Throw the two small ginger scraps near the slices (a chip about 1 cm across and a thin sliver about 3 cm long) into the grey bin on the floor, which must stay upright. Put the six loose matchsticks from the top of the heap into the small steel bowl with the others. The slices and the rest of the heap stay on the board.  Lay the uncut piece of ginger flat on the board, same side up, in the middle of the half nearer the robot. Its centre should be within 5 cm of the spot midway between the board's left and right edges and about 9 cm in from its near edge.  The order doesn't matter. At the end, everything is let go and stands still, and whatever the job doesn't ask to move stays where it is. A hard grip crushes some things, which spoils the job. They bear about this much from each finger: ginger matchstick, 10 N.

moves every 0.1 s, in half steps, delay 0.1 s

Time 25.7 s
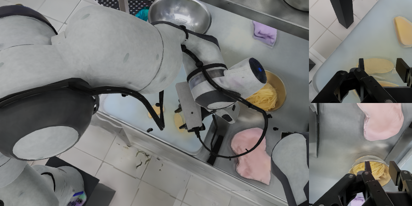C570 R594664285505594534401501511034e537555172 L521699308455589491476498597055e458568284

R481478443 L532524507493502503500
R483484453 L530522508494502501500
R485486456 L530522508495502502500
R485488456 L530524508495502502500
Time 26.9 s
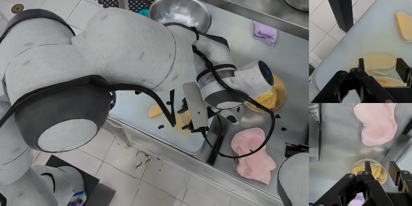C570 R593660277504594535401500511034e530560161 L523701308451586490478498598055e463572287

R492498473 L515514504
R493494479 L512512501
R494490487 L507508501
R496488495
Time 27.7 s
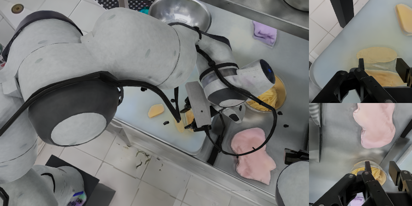C570 R591659273504593535401500511034e525563157 L526704309451586489477500597055e465575289

R502502504 L497494497
R502502504 L497494497
R502502504 L497494497
R502502504 L496494500
R502502504 L496494500
R502502504 L496496500
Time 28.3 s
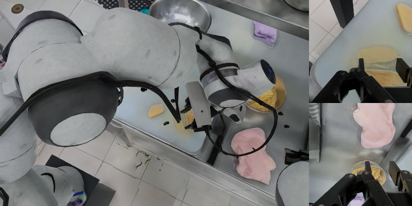C570 R591659273504593536401500511034e525563157 L526704309451586489478500598055e465575289

R502502504 L496498500
R502502504 L495500498
R502502504 L495502498
R502502505 L495502498
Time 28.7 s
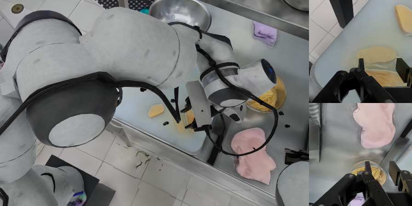C570 R591659273504593536401500511034e525563157 L526703309451586489478500598055e465575289

R502502505 L497502499
R502500505
R502500505
R502498504
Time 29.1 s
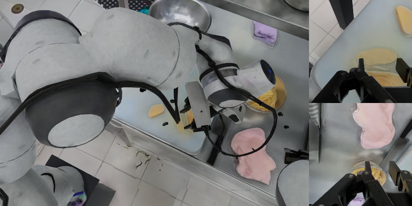C570 R591659273503594535401499511034e526562158 L525703309450586489479500598055e464574289

hold
hold
hold
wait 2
L499506503499500498482
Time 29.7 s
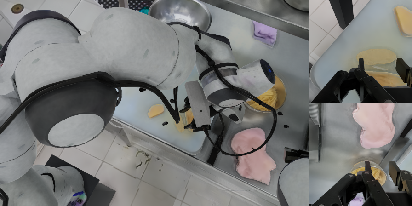C570 R592659274503594535401499511034e526562158 L525703309450586489478500598055e464574289

L498510505499500498482
L495514504499500498483
L497518503
L499518503
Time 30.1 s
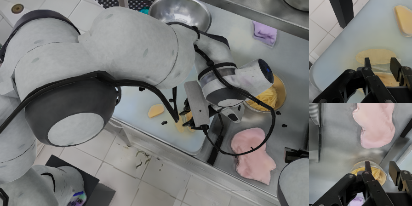C570 R592659274503594535401499511034e526562158 L525704309451587489478500598037e464574289

L501518502
L502516504
L502514505
L502512505
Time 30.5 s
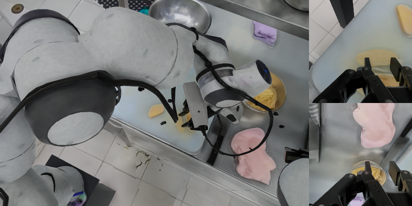C570 R592659274503594535401499511034e526562158 L524705309451587489478500598037e464574289

L504512505
L504512505
L504514505
L503512503
L503510503
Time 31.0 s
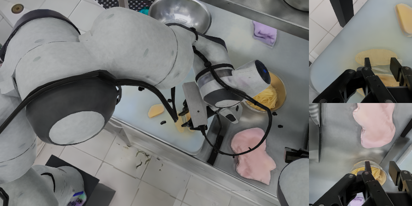C570 R592659274503594535401499511034e526562158 L524705309452587489478500598037e464575290

L511506504
L515502504
L522500505
L529500506
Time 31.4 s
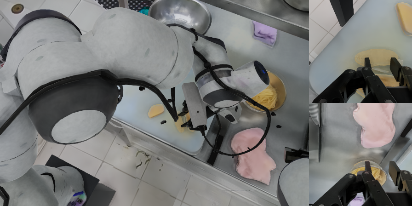C570 R592659274503594535401499511034e526562158 L524707310452587489478501598037e465575290

L534500507
L534502507
L527502505
L518500505
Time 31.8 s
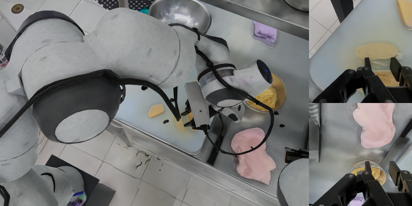C570 R592659274503594535401499511034e526562158 L527707310453588489478501598037e465576290

L512498503
L508496503
L503496501501500506500
L498498501501500506500
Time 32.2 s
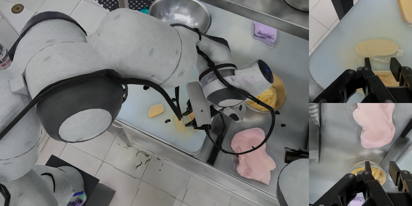C570 R592659274503594535401499511034e526562158 L528707310453588489478501598037e466577291

L493498499
L486498498
L480498496
L475496494
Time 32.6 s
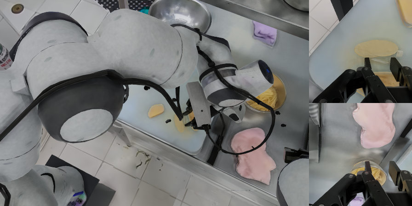C570 R592659274503594535401499511034e526562158 L527707310452587489478501598037e466577291

L473496493
L467496491
L460496490
L461496491
L465496492
L471496494
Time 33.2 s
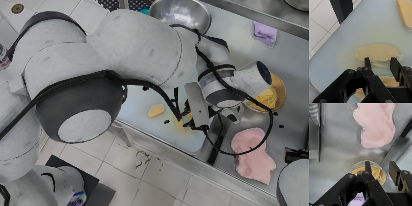C570 R592659274503593535401500511034e526562158 L525708310451587489479501598037e466577291

L478496495
L483496497
L492496497
L497496499
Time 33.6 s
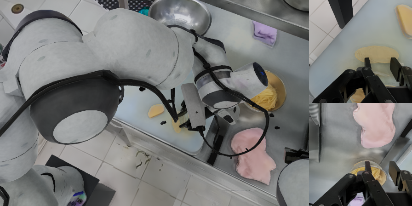C570 R592659274504593535401500511034e526562158 L522708309450586489479500598037e465575290

L504496498
L506496499
L506496499
L506498499
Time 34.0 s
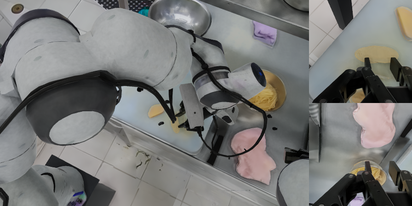C570 R592659274504593535401500511034e526562158 L521707309451586489479500598037e464575290

L506498499
L506498499
L506498499
L504498500
L504498498
L504500498
L504500498
L504500498
L504500498
hold
hold
L501502497
L500502496
L500502496
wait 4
L502498499
L504496500
L510488502
L515480504
L512480503499512498500
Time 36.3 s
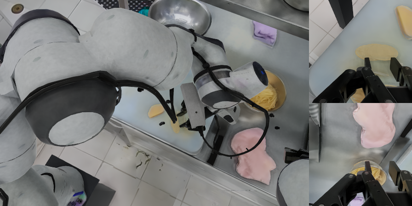C570 R592659274504593535401500511034e526562158 L523706309451587489478500598037e464574289

L510486502499524494500
L503490503500536491500
L499490507503546488500
L495490513506554484500
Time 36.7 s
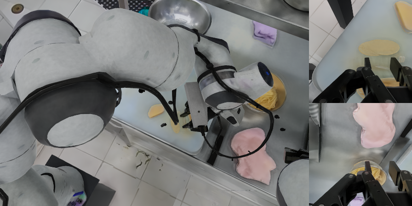C570 R592659274504593535401500511034e526562158 L526705308452587491487503599037e464574289

L487488515508558483500
L483486516508560483474
L481484515507560481474
L481484515505558482476
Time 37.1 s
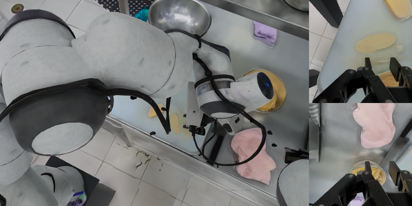C570 R592659274503594535401499511034e526562158 L527705308458591501512504599027e462571286

L481484515503558483492
L481486515503558483500
L481486515501560484500
L482488513501560484500
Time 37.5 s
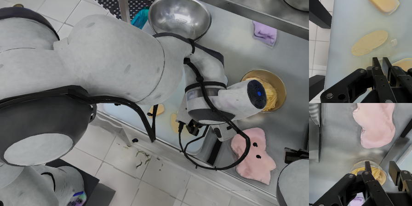C570 R591659274503594535401499511034e526562158 L528704308467594509537504593011e458567282

L482486513500560485500
L481486511500558485500
L483486510500558485500
L483488510498558486500
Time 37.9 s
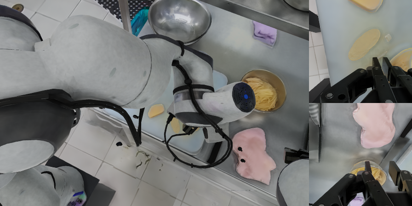C570 R591659274503594535401499511034e526562158 L528704308476596512557504582011e454564280

L483488510498560486500
L482488508497558488500
L483488506497558488500
L484490503495558489500
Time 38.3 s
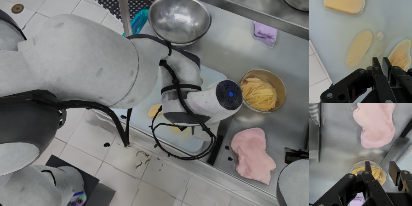C570 R591659274503594535401499511034e526562158 L528703309486598512577503563011e450562279

L485490500493556490500
L486490498491554491500
L486490498491554491500
L488492497490554492500
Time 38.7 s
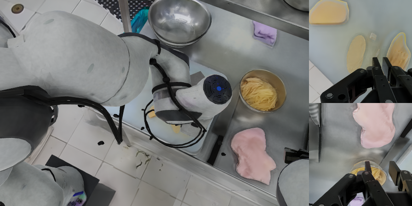C570 R591659274503594535401499511034e526562158 L528703310494599509593502537011e447561280

L485494496490554493500
L485494496490552493500
L488496497491550495500
L489498496493542494500
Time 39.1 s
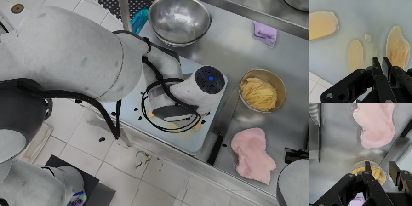C570 R591659274503594535401499511034e526562158 L528703310497600503599502512011e445560281

L491500495494534496500
L493508494497522497500
L493514494498514496500
L492520493498508496500
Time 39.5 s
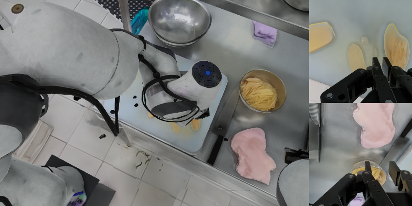C570 R591659274503594535401499511034e526562158 L527703310499600501600501497011e444560282

L493524494498506496500
L494524496500506496500
L496522500501506497500
L495518502503506497500
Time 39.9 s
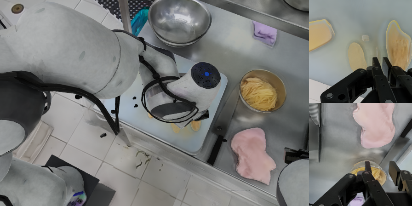C570 R591659274503594535401499511034e526562158 L527704309499600499600501496011e445561283

L495514504503506497500
L498512505503506497500
L496510506505506496500
L496510506505506496500
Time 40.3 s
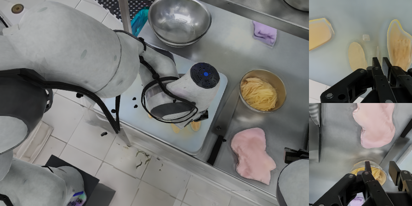C570 R591659274503594535401499511034e526562158 L527705308499600498600501497011e445561283

L495510504504506498500
L496508502
hold
hold
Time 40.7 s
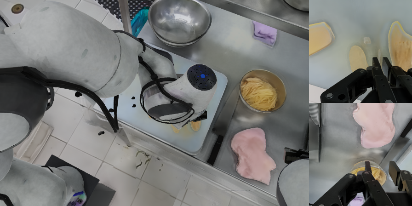C570 R591659274503594535401499511034e526562158 L526706309500600500600500494011e445562284

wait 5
L500498500
hold
hold
L500500500
hold
hold
L500502500
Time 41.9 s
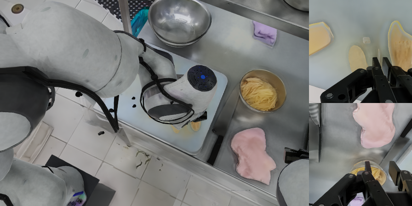C570 R591659274503594535401499511034e526562158 L527707309500600500600500493011e445562284

hold
L500504500
L500504500
L500504500
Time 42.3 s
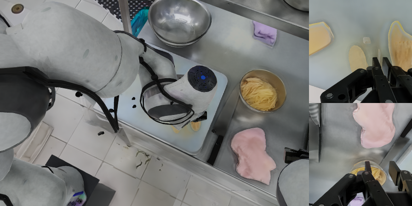C570 R592659274503594535401499511034e526562158 L526707309500600500600500494011e445562284

L500506500
L500506500
L501506497
L501508497
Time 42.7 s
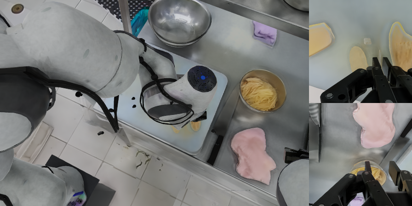C570 R592659274503594535401499511034e526562158 L526707309499600501600501494011e445562284

L503508497
L501508497
L501508497
L500506500
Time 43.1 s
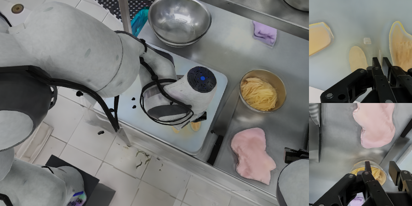C570 R592659274503594535401499511034e526562158 L526708309500600501600500494011e445562285

L500504500
L502504499
L502504499
L502504499
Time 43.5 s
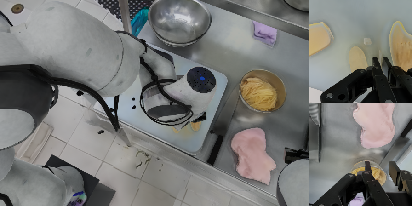C570 R592659274503594535401499511034e526562158 L526708309500600501600500494011e446562285

L500504500
L500504500
L500504500
L500504500
L500504500
L500504500
L500504500
L500504500
L500504500
L500504500500500500489
L500504500500500500489
L500504500498500501490
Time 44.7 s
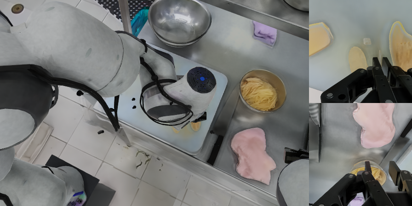C570 R592659274503594535401499511034e526562158 L526708309500600501600500493006e446562285

L499504498
L499504498
L499504498
L499504498
L499504498
L499504498
L499504498
L500496500
L500490500
L496470502500498500499
L492448506
L467438519504488500499
L441428535512482501499
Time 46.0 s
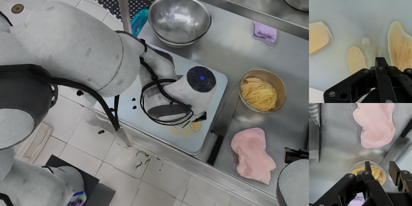C570 R592659274503594535401499511034e526562158 L527708309501600500600499494002e446562285

L418430542515478504499
L398438542519476507499
L391448541520474506499
L387454542522472505499
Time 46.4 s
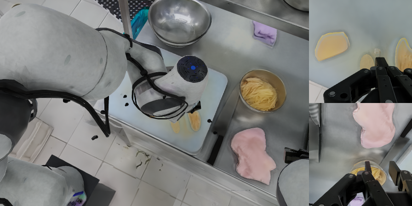C570 R592659274503594535401499511034e526562158 L520701316501600505600499506002e441558277

L412464529517478503499
L414468533519476502499
L413470535519474502499
L404470544521470503499
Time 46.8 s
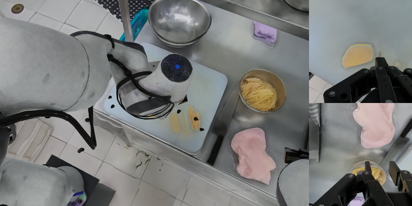C570 R592659274503594535401499511034e526562158 L509698321498599511599501517002e437555269

L420472536519476502499
L415472541520476506499
L411470545521476508499
L401470552524472509499
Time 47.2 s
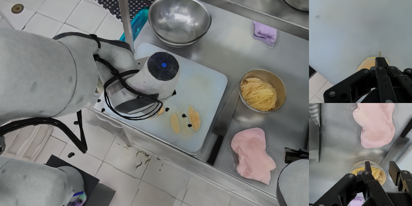C570 R592659274503594535401499511034e526562158 L500697326495599515596500528002e436554265

L417472540520480506499
L413472542521478508499
L410472543521476508499
L399470548522472510499
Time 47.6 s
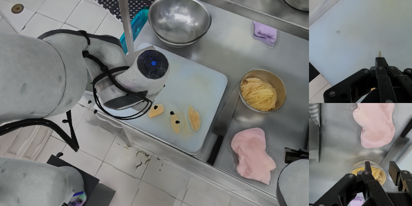C570 R592659274503594535401499511034e526562158 L489696332490597521591501541002e434553262

L418474537519480509499
L414472539518478511499
L409472541518476511499
L398470546522472514499
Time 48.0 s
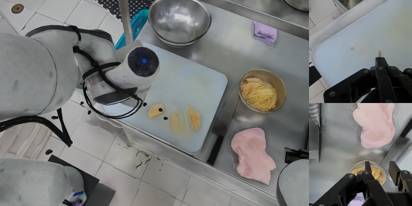C570 R592659274503594535401499511034e526562158 L480695338485595526586500551002e433553260

L414472537517478512499
L411472536517478514499
L406470539518476516499
L395468544520470520499
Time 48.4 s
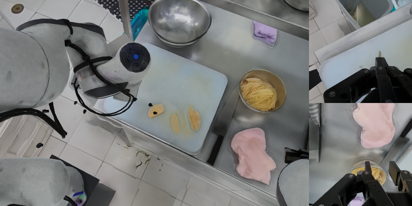C570 R591659274503594535401499511034e526562158 L470694344479593529580499561002e432553260

L415470535516478517499
L419468535514478516499
L426468536514480516499
L427466538515478518499
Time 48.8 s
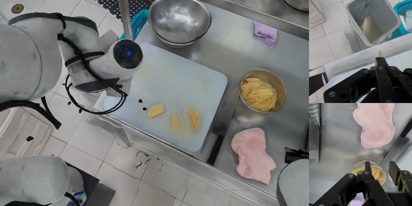C570 R591659274503594535401499511034e526562158 L459694349471591530572500569002e432553261

L433468537514480516499
L445472529510484513499
L456476524509488511499
L461478520508490512499
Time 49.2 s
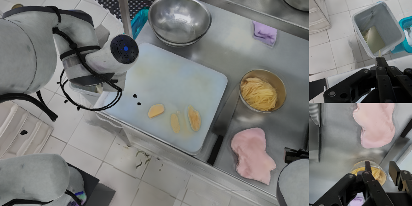C570 R591659274503594535401499511034e526562158 L452692353464588531566500576002e431553262

L464480518507490510499
L468482517507492510499
L470484516504492509499
L470484516504492509499
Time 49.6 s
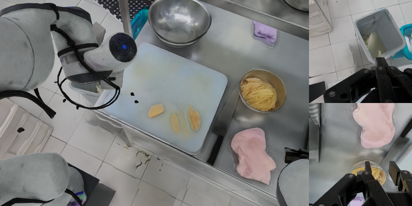C570 R591659274503594535401499511034e526562158 L448691355461587532563499578002e431553262

L470486516504492509499
L476488515504494509499
L481490511503494507499
L488490508501496506499
